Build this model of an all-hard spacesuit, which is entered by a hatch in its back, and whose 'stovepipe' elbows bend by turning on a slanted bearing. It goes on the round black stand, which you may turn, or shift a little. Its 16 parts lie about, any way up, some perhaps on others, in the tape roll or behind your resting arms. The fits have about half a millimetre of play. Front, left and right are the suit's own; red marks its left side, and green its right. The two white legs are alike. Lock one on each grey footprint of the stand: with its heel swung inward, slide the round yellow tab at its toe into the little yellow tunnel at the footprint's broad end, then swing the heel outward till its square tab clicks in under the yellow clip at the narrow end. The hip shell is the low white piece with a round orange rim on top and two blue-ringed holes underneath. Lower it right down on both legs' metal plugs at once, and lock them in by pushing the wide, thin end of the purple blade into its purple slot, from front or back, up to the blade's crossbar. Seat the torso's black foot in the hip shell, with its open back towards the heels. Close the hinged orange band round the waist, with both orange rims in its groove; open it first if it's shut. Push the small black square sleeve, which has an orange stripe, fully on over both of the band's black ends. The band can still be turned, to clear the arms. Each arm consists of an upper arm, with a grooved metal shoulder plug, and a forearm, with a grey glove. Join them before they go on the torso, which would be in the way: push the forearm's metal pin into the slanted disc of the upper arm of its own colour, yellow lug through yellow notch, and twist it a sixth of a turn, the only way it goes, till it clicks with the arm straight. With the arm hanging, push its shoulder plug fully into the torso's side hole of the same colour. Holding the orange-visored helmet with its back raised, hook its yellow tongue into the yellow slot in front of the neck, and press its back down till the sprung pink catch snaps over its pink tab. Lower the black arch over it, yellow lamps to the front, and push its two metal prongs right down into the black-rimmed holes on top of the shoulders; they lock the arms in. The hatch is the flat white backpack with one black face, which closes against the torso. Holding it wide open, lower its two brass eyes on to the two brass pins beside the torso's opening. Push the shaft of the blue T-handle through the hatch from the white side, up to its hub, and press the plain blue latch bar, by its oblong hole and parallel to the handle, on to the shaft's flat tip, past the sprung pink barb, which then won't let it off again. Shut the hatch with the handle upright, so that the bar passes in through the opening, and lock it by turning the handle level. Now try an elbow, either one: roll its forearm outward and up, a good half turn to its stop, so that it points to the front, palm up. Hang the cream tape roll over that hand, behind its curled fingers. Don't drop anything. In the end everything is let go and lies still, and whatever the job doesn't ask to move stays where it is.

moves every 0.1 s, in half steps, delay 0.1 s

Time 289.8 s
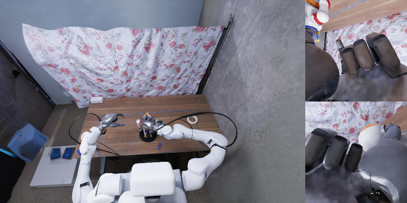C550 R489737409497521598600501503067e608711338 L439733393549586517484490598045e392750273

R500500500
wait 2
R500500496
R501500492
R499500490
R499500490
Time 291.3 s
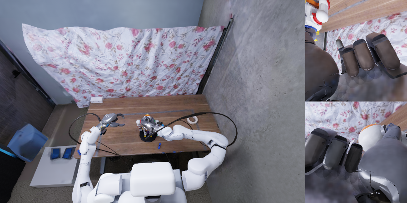C550 R489737406497521598600501503067e608711338 L439733393549586517484490598045e392750273

R500496500
R500496500
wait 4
R500504502
R500506504
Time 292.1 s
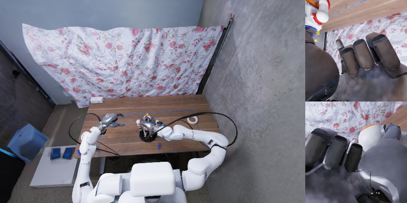C550 R489736406496520598600501504067e608711338 L439733393549586517484490598045e392750273

R502512506502500500490
R502516506
R504522504
R502520506500500498490
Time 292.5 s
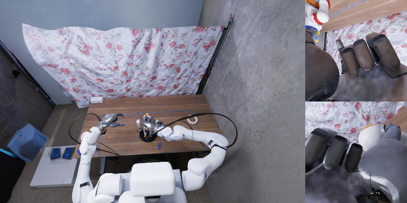C550 R488737407496519598600501504067e608711338 L439733393549586517484490598045e392750273

R503516508
R504516506
R504514506
R504514506
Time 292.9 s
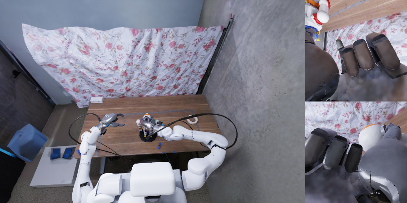C550 R488738408496517598600501504067e608712337 L439733393549586517484490598045e392750273

R500500500500500500490
R500500500
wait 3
R502502498
R502502494
R501502490
